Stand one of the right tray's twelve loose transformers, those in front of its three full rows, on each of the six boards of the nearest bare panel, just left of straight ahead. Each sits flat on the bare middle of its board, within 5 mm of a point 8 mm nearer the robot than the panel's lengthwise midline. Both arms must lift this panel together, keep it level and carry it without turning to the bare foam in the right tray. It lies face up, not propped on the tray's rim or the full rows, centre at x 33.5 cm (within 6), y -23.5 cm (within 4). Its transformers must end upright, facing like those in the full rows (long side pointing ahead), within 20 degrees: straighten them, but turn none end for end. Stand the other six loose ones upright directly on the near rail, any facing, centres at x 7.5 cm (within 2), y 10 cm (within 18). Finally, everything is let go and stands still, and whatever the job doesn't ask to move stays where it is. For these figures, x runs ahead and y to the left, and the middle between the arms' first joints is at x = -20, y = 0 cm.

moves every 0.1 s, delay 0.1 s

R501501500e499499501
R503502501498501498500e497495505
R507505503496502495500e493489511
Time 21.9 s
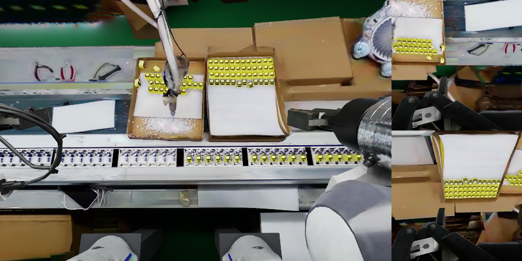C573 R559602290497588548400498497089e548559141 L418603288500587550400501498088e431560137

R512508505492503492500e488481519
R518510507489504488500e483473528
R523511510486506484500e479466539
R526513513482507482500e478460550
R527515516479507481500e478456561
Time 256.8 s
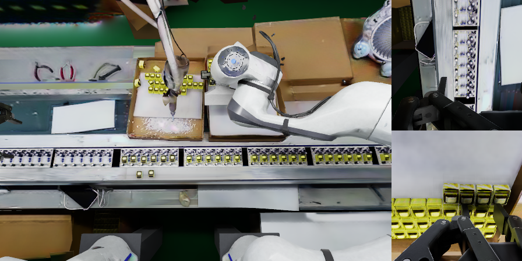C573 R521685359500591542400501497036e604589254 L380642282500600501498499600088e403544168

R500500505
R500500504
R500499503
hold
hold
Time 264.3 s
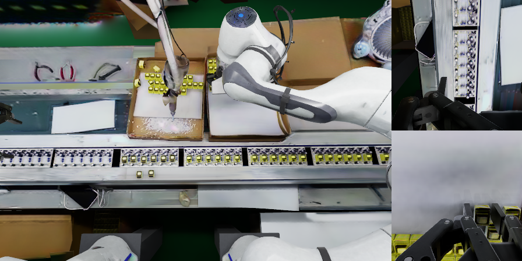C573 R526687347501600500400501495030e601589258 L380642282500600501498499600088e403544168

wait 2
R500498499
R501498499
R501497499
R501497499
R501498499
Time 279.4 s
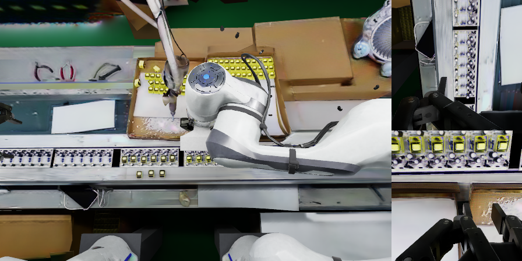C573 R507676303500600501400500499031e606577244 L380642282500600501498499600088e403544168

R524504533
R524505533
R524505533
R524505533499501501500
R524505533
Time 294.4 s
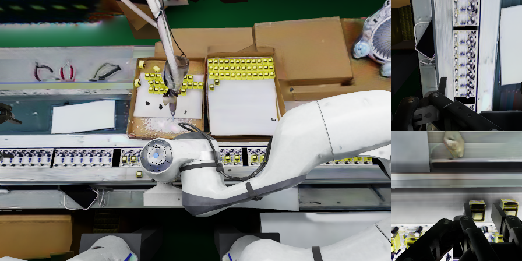C573 R481695268500600499400500498031e590578261 L380642282500600501498499600088e403544168

R502500502
R502500501
hold
R500498500
R500497500
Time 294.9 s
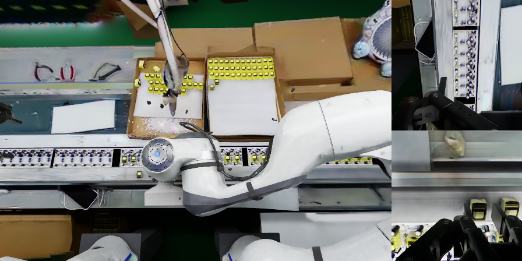C573 R482695268500600499400500498031e590578261 L380642282500600501498499600088e403544168

R500492500
R500488500
R501482500
R502478498
R506477499
R509477501499501498500
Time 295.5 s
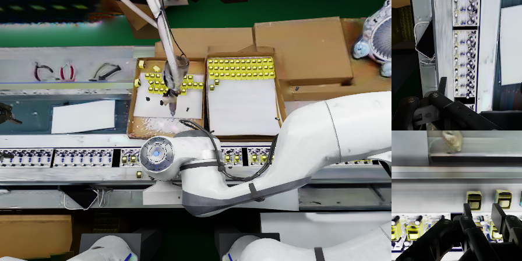C573 R481690270498600502400498497031e592577259 L380642282500600501498499600088e403544168

R515480506500501498500
R520483509501501498500
R525487513502500499500
R529489516502500499500
R531491519503501499500
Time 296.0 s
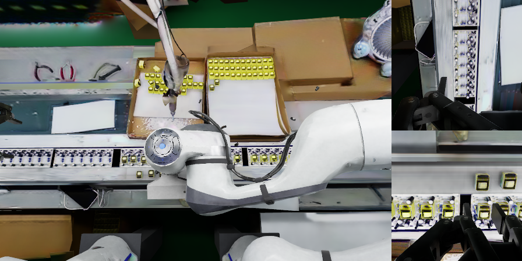C573 R486684275498600505400498497031e598576253 L380642282500600501498499600088e403544168

R531491521503501498500
R531492522504500498500
R530492523505500498500
R529492524506500498500
R529492525506500498500
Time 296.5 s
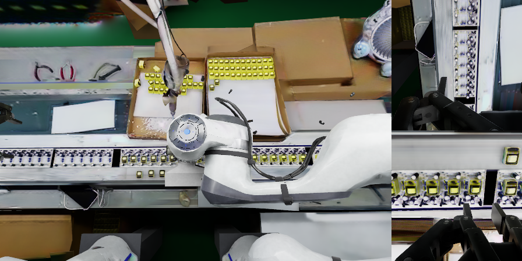C573 R498681286498600510400498498031e606575242 L380642282500600501498499600088e403544168

R529492525506500499500
R529492525506499499500
R527492527506499499500
R524492528506500500500
R519493532506500500500
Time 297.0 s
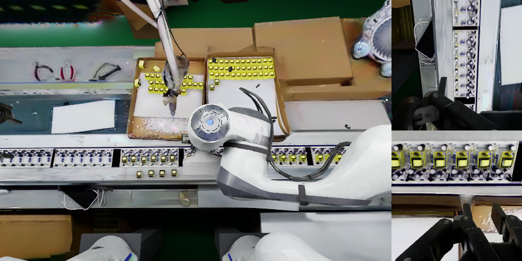C573 R508679295500599516400500498031e610574235 L380642282500600501498499600088e403544168

R515493536506500501500
R511495540505500501500
R507498543505500501500
R505501545505500501500
R503503546505499501500
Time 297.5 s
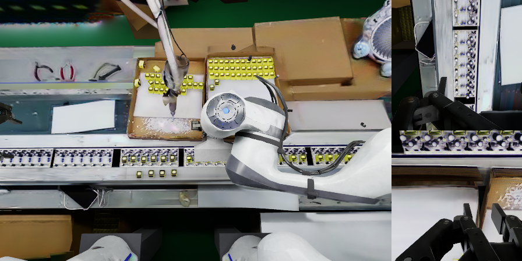C573 R515676306500597522400500498031e612575232 L380642282500600501498499600088e403544168

R501504547505499501500
R500504548505499501500
R500504548505500500500
R500504548505500500500
R500504548505500500500
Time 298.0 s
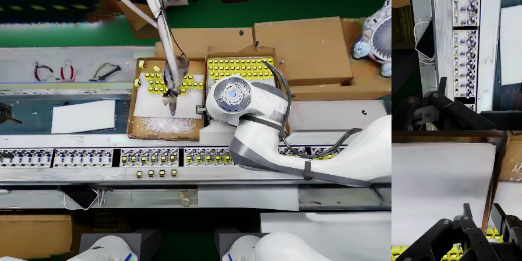C573 R518676321500596529400500498031e611577236 L380642282500600501498499600088e403544168

R500504548505499501500
R500504548505499501500
R501504548505499501500
R501504548505500501500
R500504549505500501500
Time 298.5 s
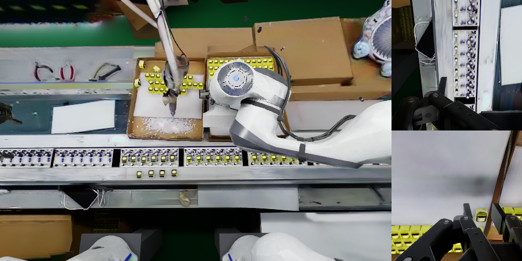C573 R520677336499594535400500498031e609580242 L380642282500600501498499600088e403544168

R500505548505500501500
R499505544504499500500
R497505536503499500500
R496505531503499500500
R496505528
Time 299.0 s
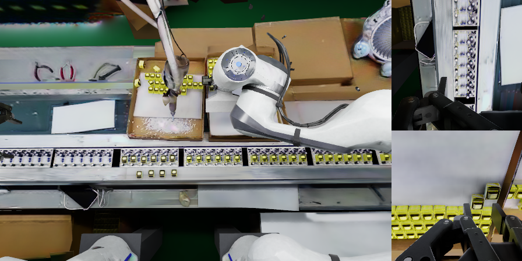C573 R522677349499592539400500498031e608584247 L380642282500600501498499600088e403544168

R496505525
R496505523502500501500
R495504518
R495505517
R495505516
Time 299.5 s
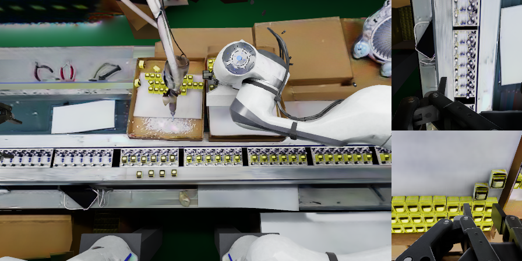C573 R522678355499591541400500498031e607586250 L380642282500600501498499600088e403544168

R495506517502499500500
R494505516
R494506515
R494505513
R494504512
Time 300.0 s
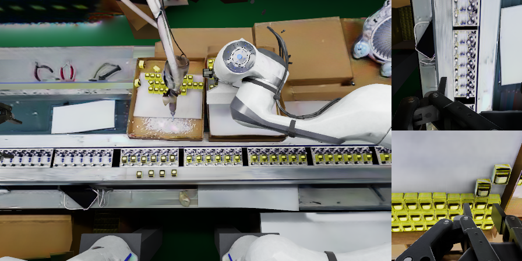C573 R523679357499591542400500498031e606587251 L380642282500600501498499600088e403544168

R494504511
R494503510
R494503509
R494503509
R495503508
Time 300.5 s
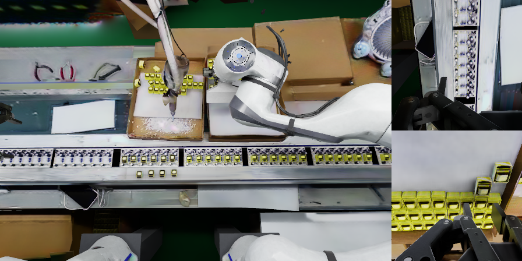C573 R522679358498591542400499498031e606588252 L380642282500600501498499600088e403544168

R496502505
R498501503
hold
hold
R502499499
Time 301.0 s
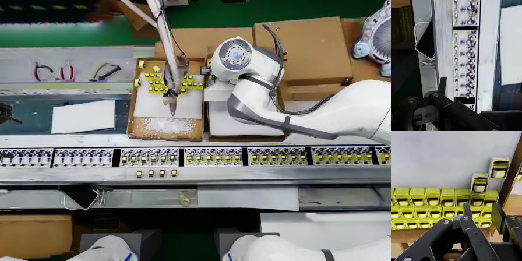C573 R521680360498591542400500497031e604588254 L380642282500600501498499600088e403544168

R501499498
R501499498
R501499498
R501499498
R501499498
R501499498
R501499498
R500499498
R499500498
R499500498
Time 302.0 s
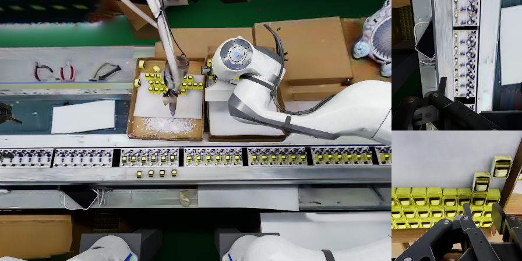C573 R521680360498591542400499497031e604588254 L380642282500600501498499600088e403544168

R499500498
R499500497497500500500
R499500496495500500500
R499501494489501500500
R500502492483501500500
R500502492478501500500
R499502495476501500500
R496502497475501500500
R494503497475500501500
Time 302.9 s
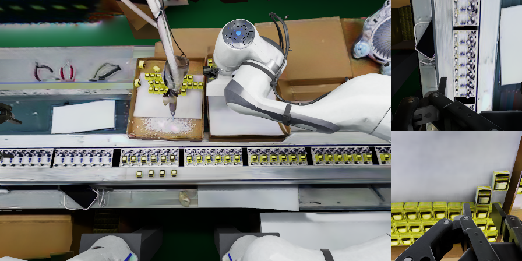C573 R523681356500597524400500500031e603588255 L380642282500600501498499600088e403544168

R492503499478500501500
R492503500482499502500
R493502500488499502500
R494502500492499502500
R495501499494499502500
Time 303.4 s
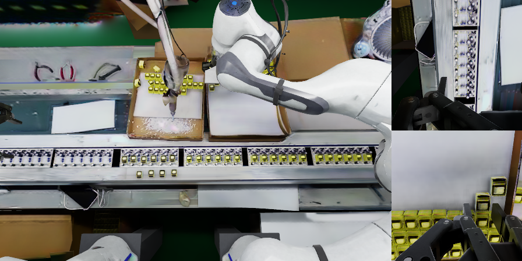C573 R522682355501600505400501501031e597591261 L380642282500600501498499600088e403544168

R496501499494499502500
R496503499495499502500
R496505499495499501500
R496507500496499501500
R496510500497499501500
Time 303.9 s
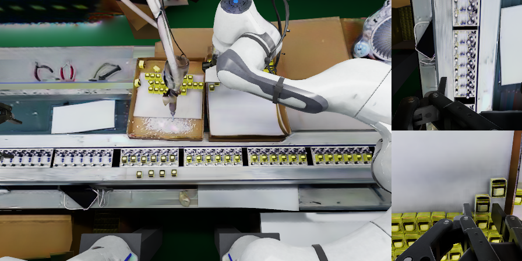C573 R522683355500600503400500501031e597592262 L380642282500600501498499600088e403544168

R497511500497499500500
R497511501
R497510502
R497508503
R498506504
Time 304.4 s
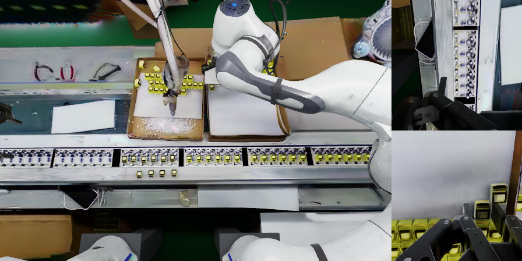C573 R522686354500600501400500501031e597593263 L380642282500600501498499600088e403544168

R498504505
R499504504
R499503504
R498503504
R498502503
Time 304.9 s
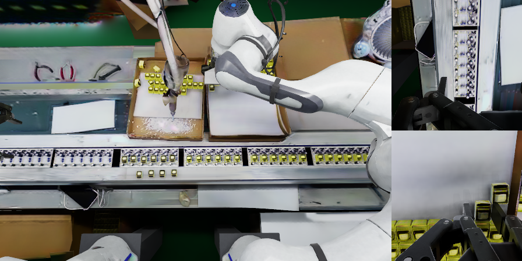C573 R522687354500600500400500501031e596594263 L380642282500600501498499600088e403544168

R499501501
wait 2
R501499498
R500499498
R500499498
R500499498
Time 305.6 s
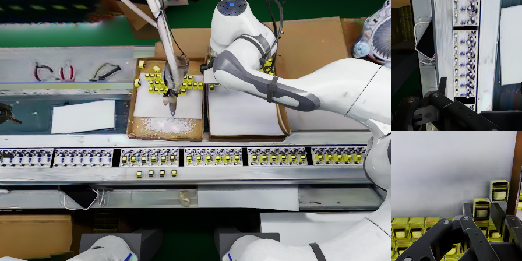C573 R521687355500600500400500500031e595594264 L380642282500600501498499600088e403544168

hold
hold
hold
R501499499500500500469
R501499499500500500469
R501499499500500500472
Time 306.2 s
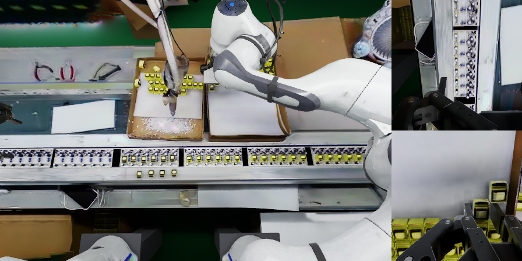C573 R521687355500600500400500500023e595594264 L380642282500600501498499600088e403544168

R501499499500500500483
R501499499500500500483
R500499499500500500483
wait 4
R500498499
R500496499
R500492499
R500488499
R501483499
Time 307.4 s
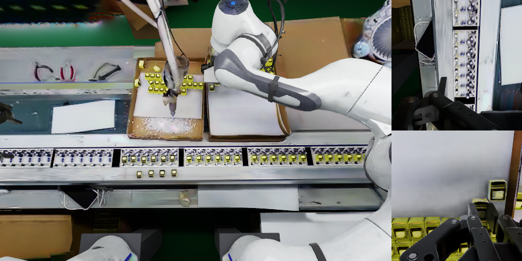C573 R521686355499600500400499500018e596594264 L380642282500600501498499600088e403544168

R503479498
R503477496
R504477493
R503481486
R502484479
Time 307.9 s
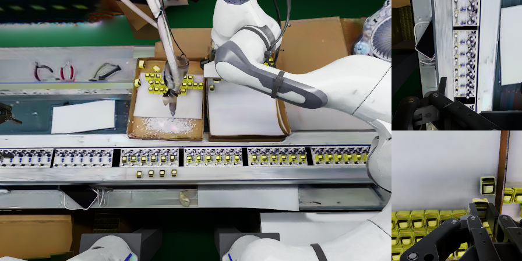C573 R519678354497600499400497500018e597592262 L380642282500600501498499600088e403544168

R501490470501500497490
R500493464501500497490
R499496459501501497490
R498497457501502497490
R497498457501503497490
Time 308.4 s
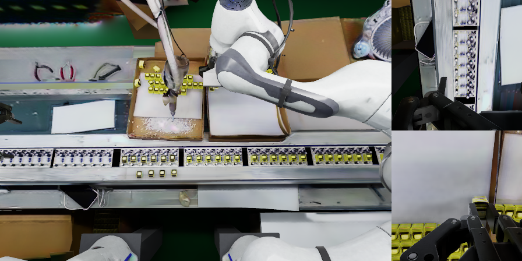C573 R518676343497600498400497497018e601589257 L380642282500600501498499600088e403544168

R497498458502503497490
R497497459502503498490
R496497461503503498490
R497497461503503498490
R496497462503503498490
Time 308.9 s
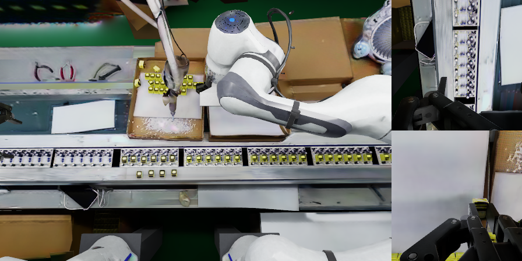C573 R516676329498600497400497497018e606587251 L380642282500600501498499600088e403544168

R496497462503503497490
R496497463504503497490
R496497463504503497490
R496497464504502498490
R496497465504502498490
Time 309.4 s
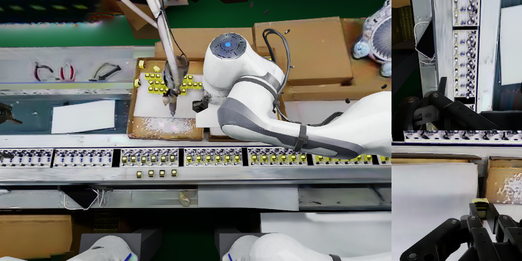C573 R514675313498600496400498497018e610585245 L380642282500600501498499600088e403544168

R496497466504503498490
R493499467504503498490
R491501468504503498490
R487504470504503498490
R485506472505503498490
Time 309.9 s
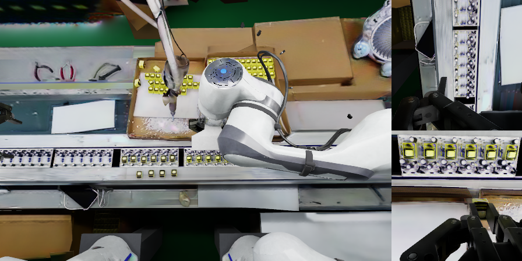C573 R511675298498600496400497496018e613583239 L380642282500600501498499600088e403544168

R483507475505502497490
R482508477506502497490
R481509480506502497490
R479510481506502497490
R477511481506502498490
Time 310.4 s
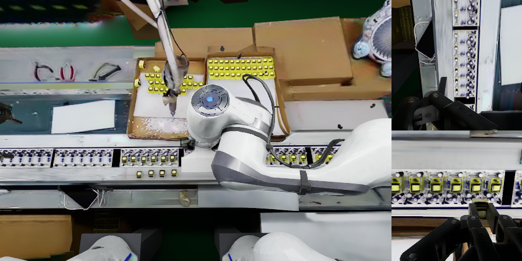C573 R504678284498600494400498497018e612582240 L380642282500600501498499600088e403544168

R476512481506502498490
R476514481506502498490
R476515480506502498490
R478517483506502499490
R480517486506501499490
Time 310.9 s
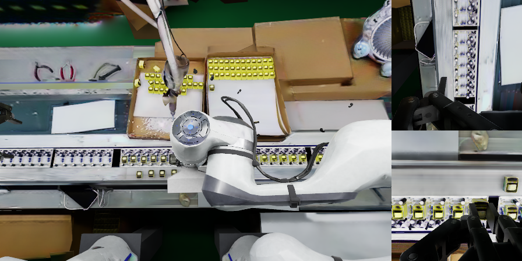C573 R497682273499600495400499497018e609581244 L380642282500600501498499600088e403544168

R484519491505501499490
R487520495505502499490
R490521501505502500490
R493521505505502500490
R495515508505502500490
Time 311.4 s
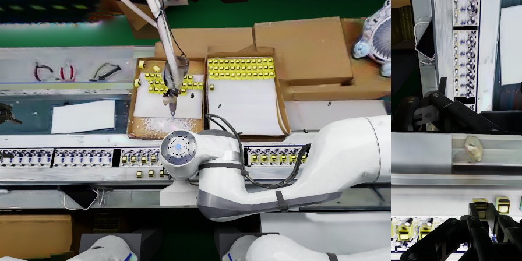C573 R493688267500600496400500496018e605581249 L380642282500600501498499600088e403544168

R496514509505502500490
R496512511505502500490
R495510511506502500490
R495510511505502500490
R495510512506502500490
